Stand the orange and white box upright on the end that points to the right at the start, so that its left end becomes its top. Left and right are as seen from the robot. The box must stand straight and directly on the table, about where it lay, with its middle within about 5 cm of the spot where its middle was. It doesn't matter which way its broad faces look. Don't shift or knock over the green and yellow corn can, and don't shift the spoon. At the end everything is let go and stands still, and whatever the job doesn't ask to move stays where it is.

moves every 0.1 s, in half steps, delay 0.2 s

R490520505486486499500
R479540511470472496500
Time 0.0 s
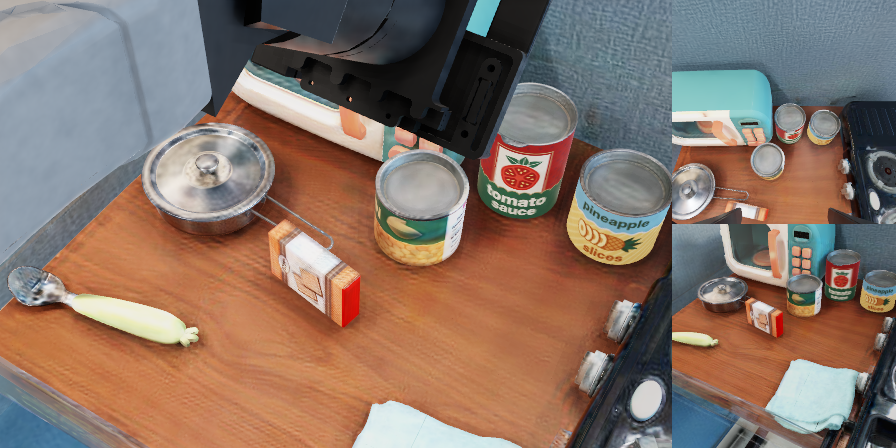C550 R513588346540565564585499447074

R465570516448450493493
R455600515425434492493
R454616503413424491494
R456614492407420489500
R465600482407420487493
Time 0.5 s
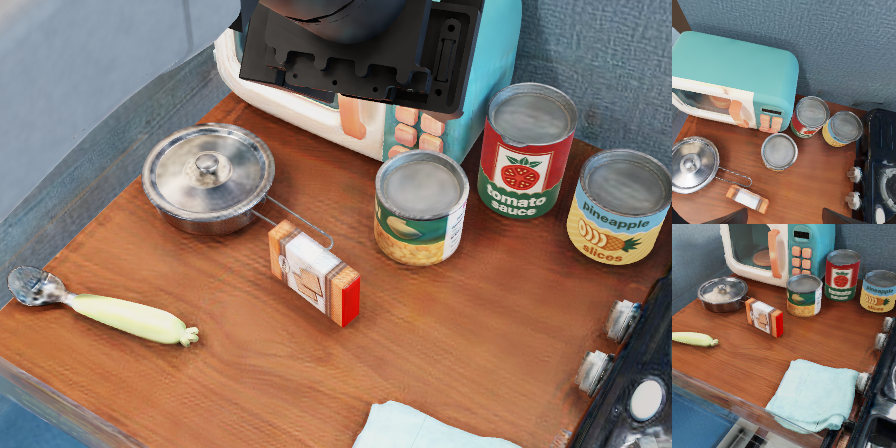C550 R508596353528576558595487471065

R471588478409418487500
R478580471407418485493
R484574467407418485500
R492564462411422487495
R498552462417428489500
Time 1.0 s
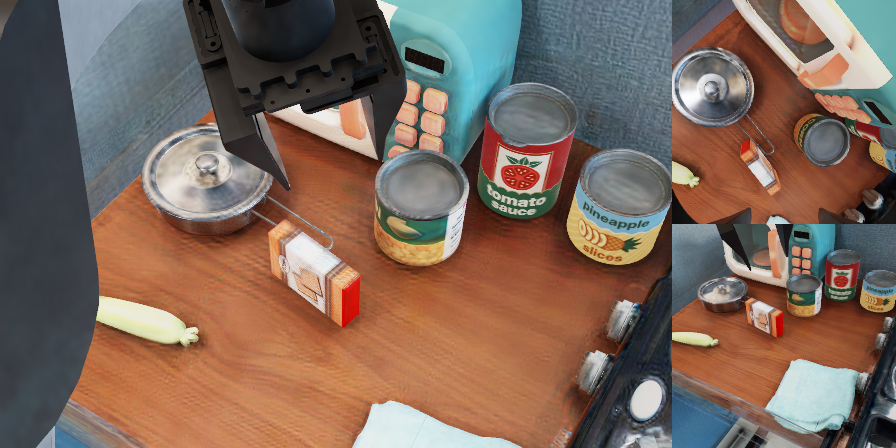C550 R500614357514596523593479530055

R506534462429440490500
R508522465441450491500
R508512469460468494500
R509506473472480496500
R507504480482490497500
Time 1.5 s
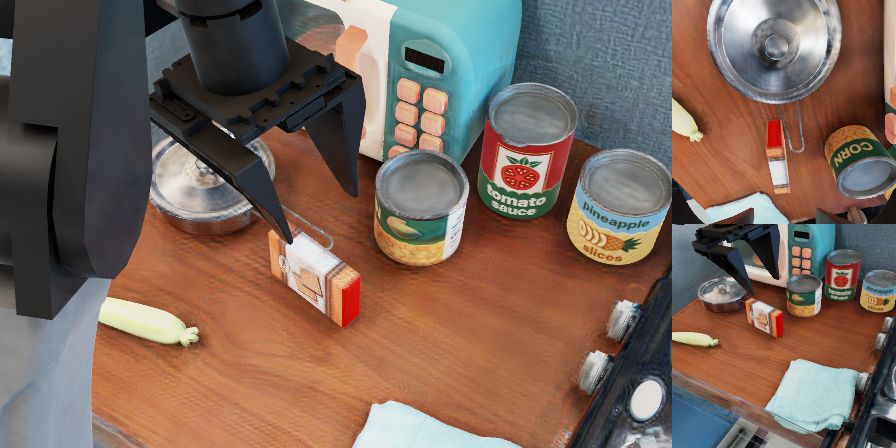C550 R497623355518598490572494569053

R505506484486494497500
R503508488488496499500
R501508488488496499500
R499508490490496501500
R500506494492498500500
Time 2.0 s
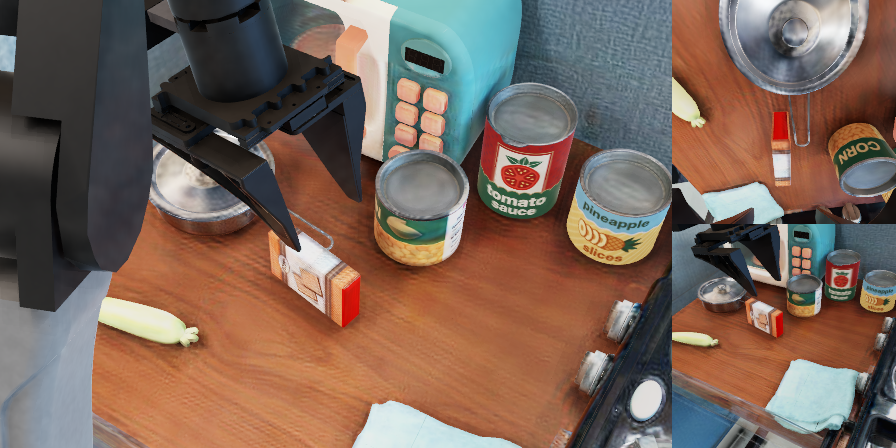C550 R498623353520597485569497573053

R500502496
hold
hold
hold
hold
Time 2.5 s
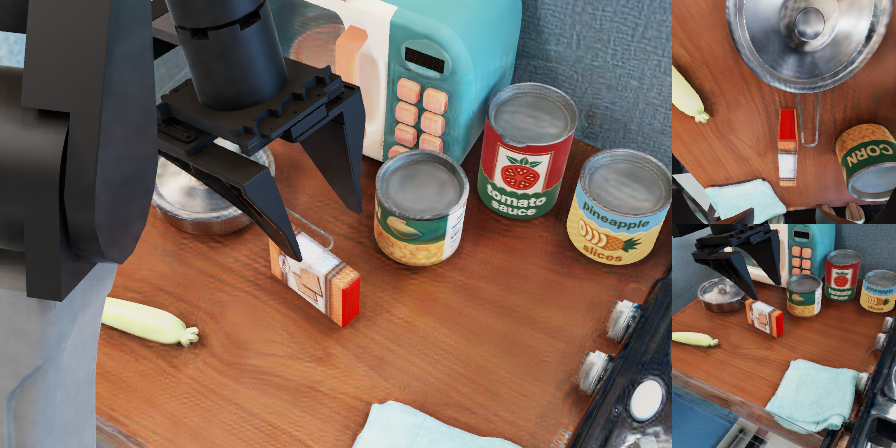C550 R498624352520596481568500574053

R502524504
R506548506504500500500
R506568504
R506582500
R506568504502502500488
R506552508504502500488
R505532510506502500463
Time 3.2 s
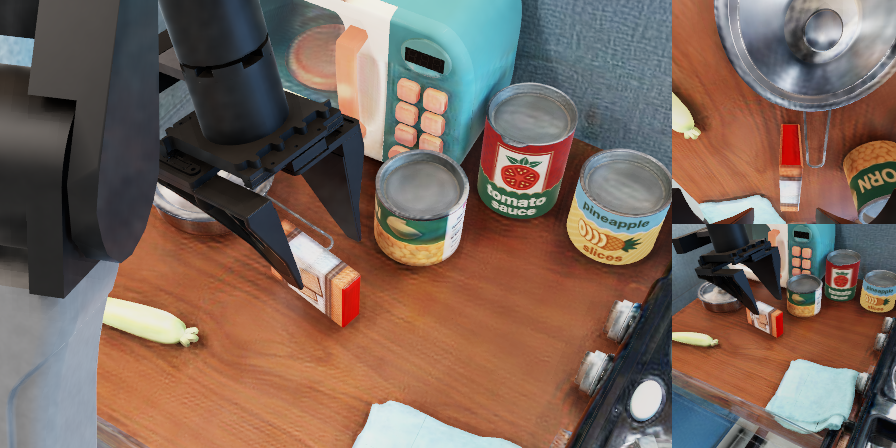C550 R498632351520596480567501574048

R504520506504500500470
R502514500502500500477
R502514496500502500493
R502512494500502500493
R502512492498502500493
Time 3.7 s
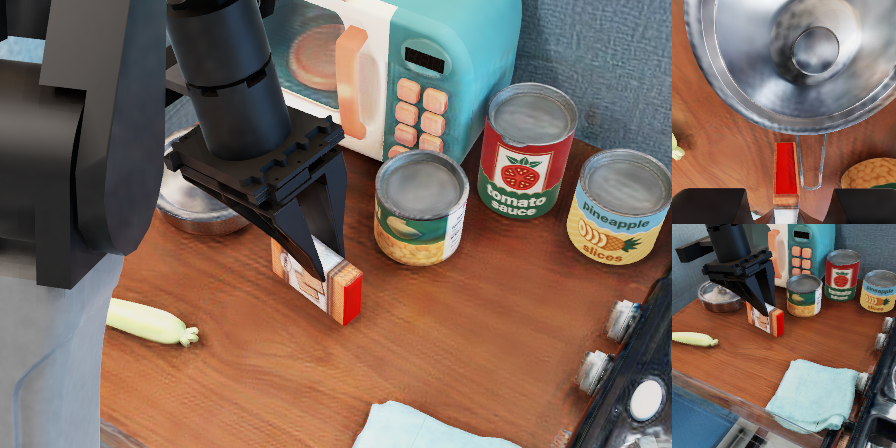C550 R499636353521596482567499574015

R500498492502502502490
R495482490504502504490
R493472488517506513490
R491462488529510520490
R489458491546514531490
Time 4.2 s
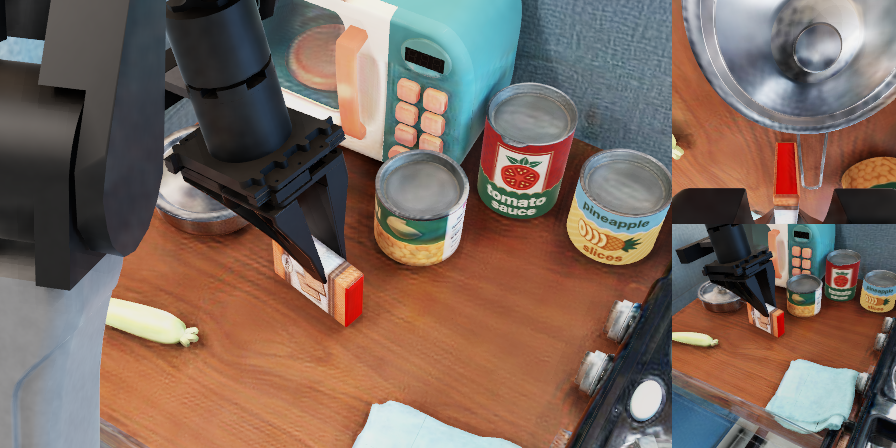C550 R499636353521596482567499574015

R490456499558516537490
R486466507566516542490
R485474515569514544490
R481482521571512544490
R481482527573510544490
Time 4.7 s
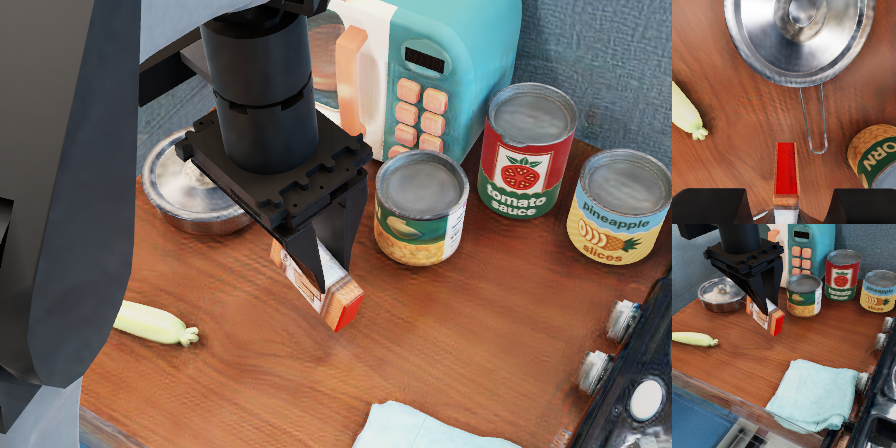C550 R499630347503600505575494565015

R482480529575510544490
R484476531576510542490
R484474533576510542490
R484474535578510540490
R486472537578510540490
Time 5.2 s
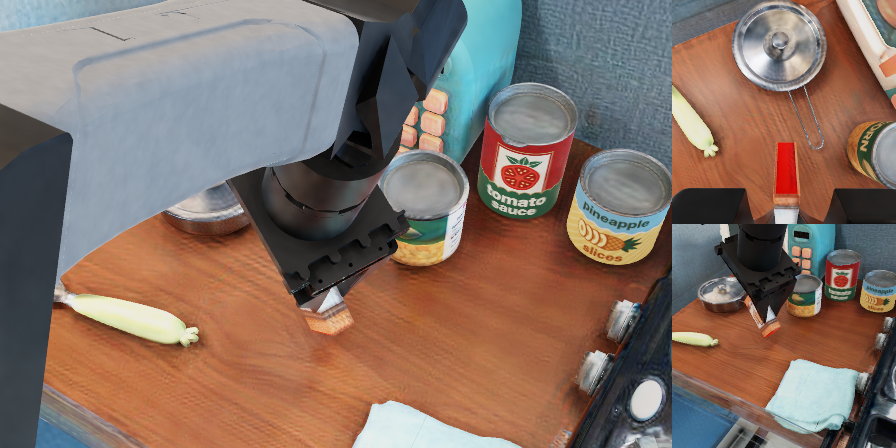C550 R498631345481589542585493552015

R488472535580510540490
R490470535578510538490
R494470534578508536490
R496470536570506528490
R500474532563504522490
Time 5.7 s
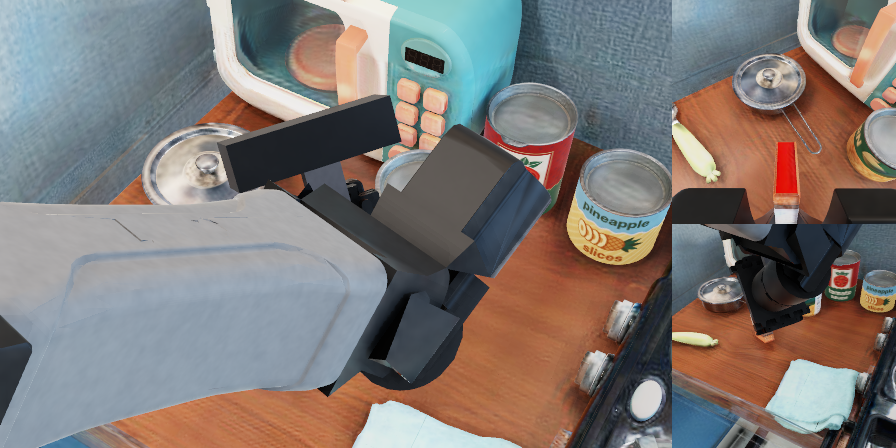C550 R497635344470560574592499538015

R502482530549500515490
R503488526539498508490
R505492520526498503490
R505498514518498499490
R504500508510500499490
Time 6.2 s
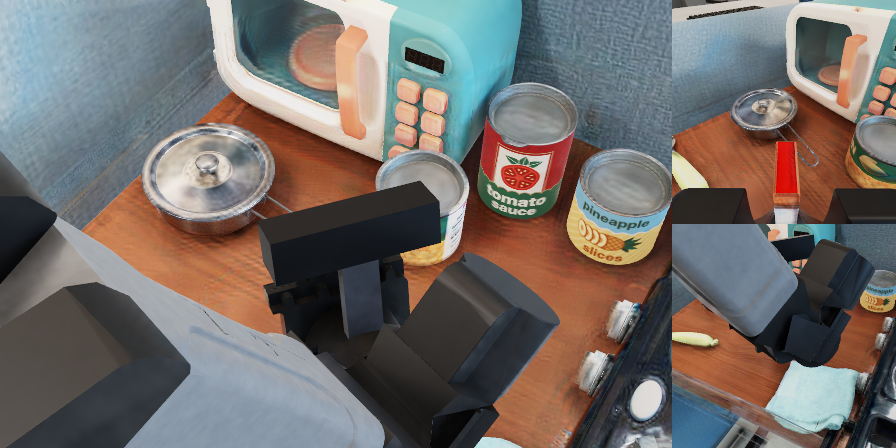C550 R496637347467533589594502534015

R502502502506500502490
hold
hold
R500500496
R500500496
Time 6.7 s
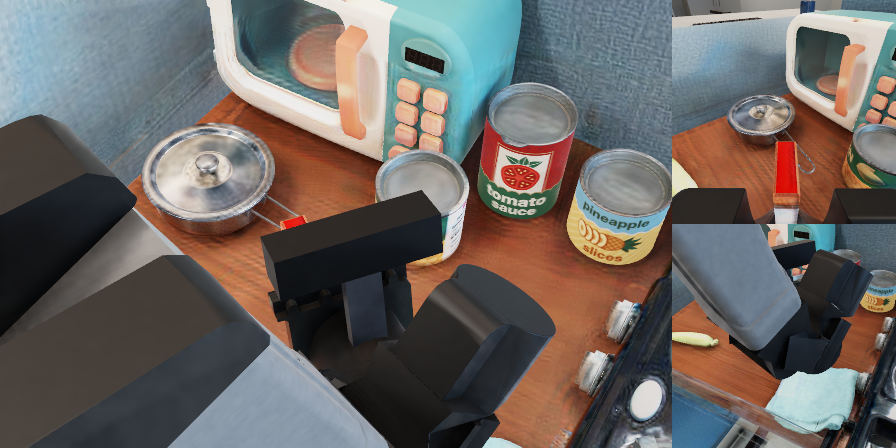C550 R497638348467528590594499535015

R498500496
R498500496
R496500498
hold
hold
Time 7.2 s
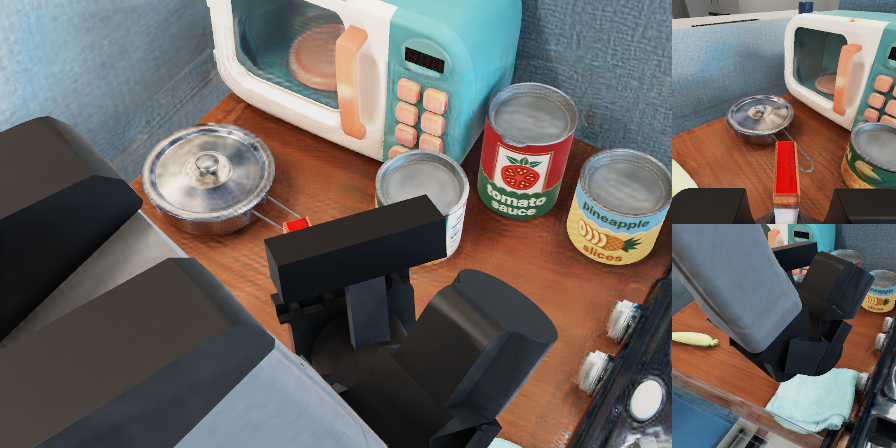C550 R497638348467528590594499534015

hold
R498500498500498500518
R498500498500498500518
R498500500500498500517
hold
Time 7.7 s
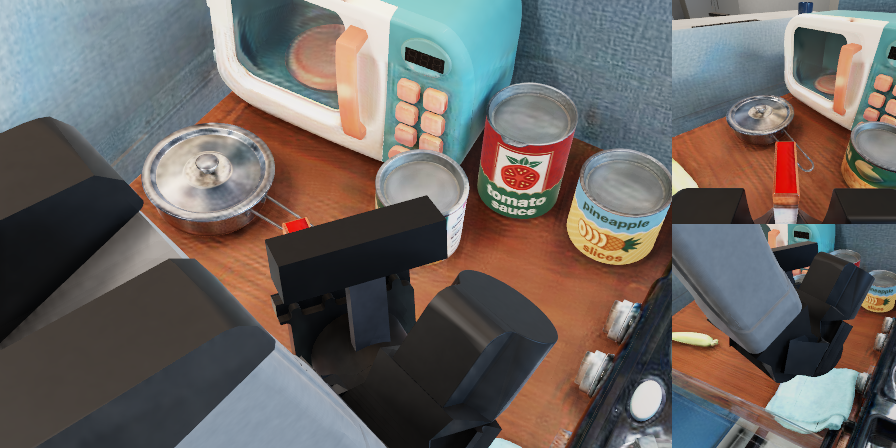C550 R497638348467528590594500534025

hold
hold
hold
R507482488498500498540
R513466475494500496540
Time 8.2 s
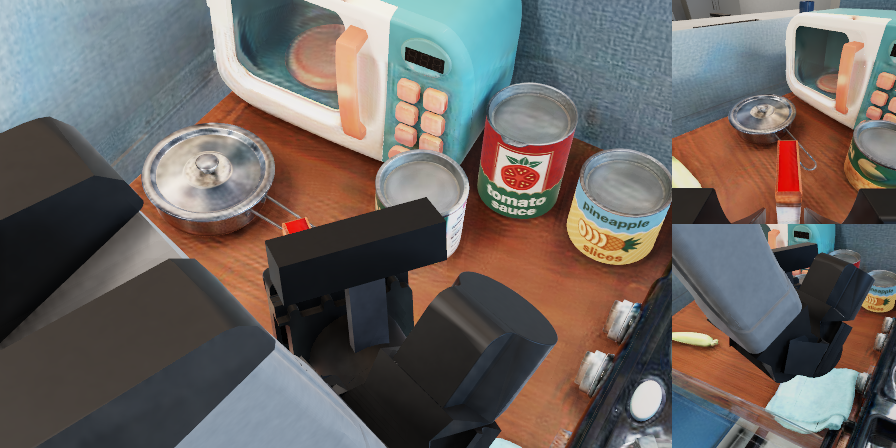C550 R496638348467528590594501535033

R522426459488500493528
R527390450483498489506
R513390453481498491500
R491414454478496499500
R472468462476498509500
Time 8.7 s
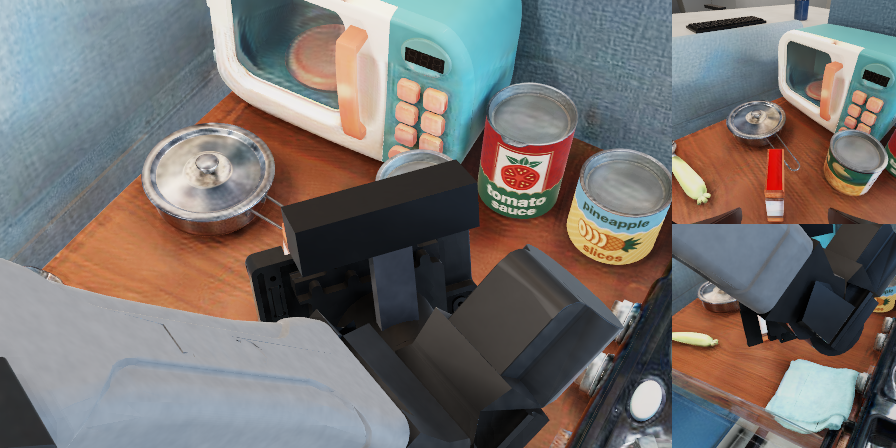C550 R503625343470532590594496533074

R476500469479500511500
R489510479484502505500
R501502488492502498500
R510498495496504494500
R514494499498504492500
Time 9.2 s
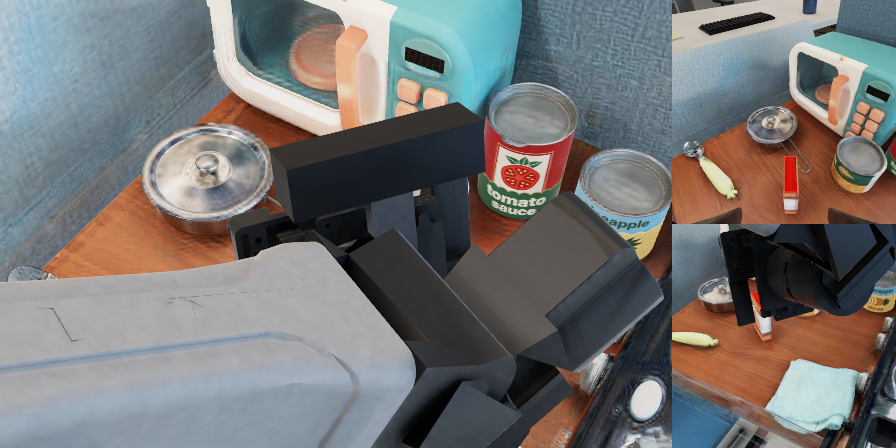C550 R499618338466538586593503536074

R514494501500504492500
R510492501500502492500
R508492502
R504494502
hold
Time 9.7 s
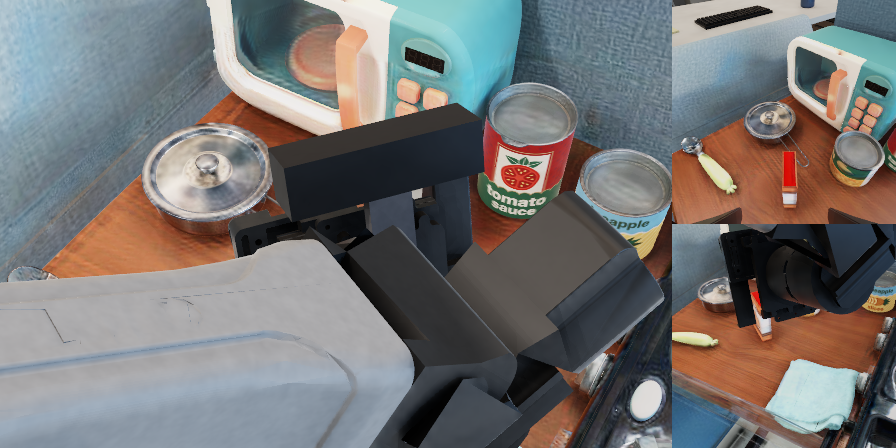C550 R500618338468541585594502535074

hold
hold
hold
hold
hold
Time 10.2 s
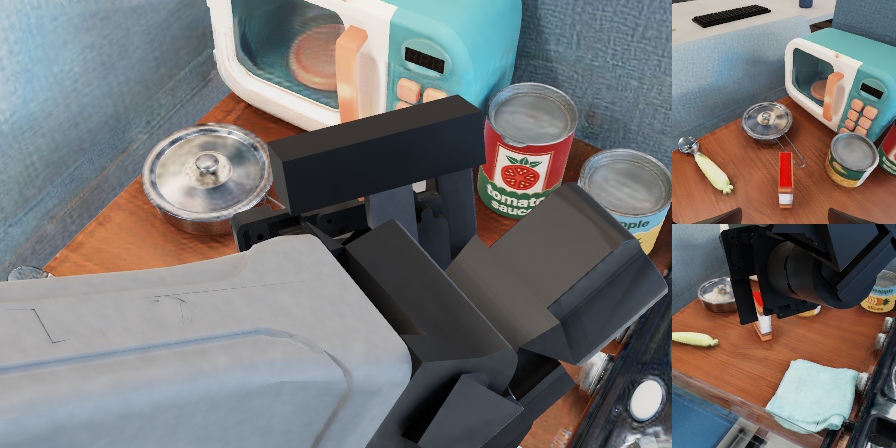C550 R501617338469541586594500534074

hold
hold
hold
hold
hold
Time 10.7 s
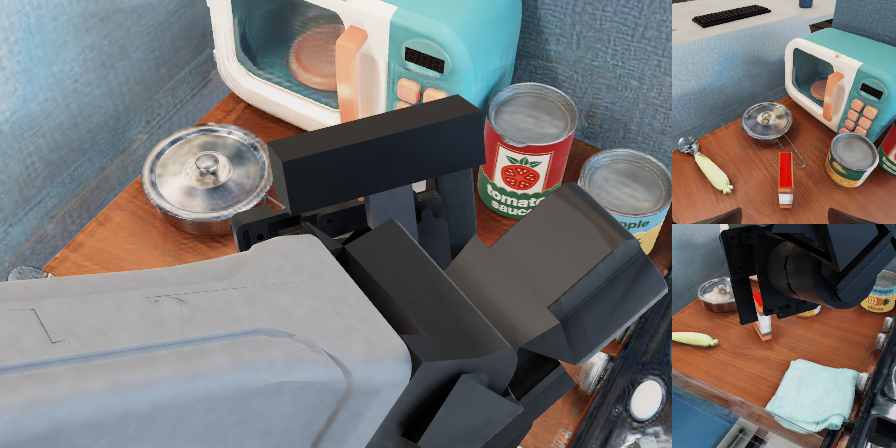C550 R501617338469541586594500534074

hold
hold
hold
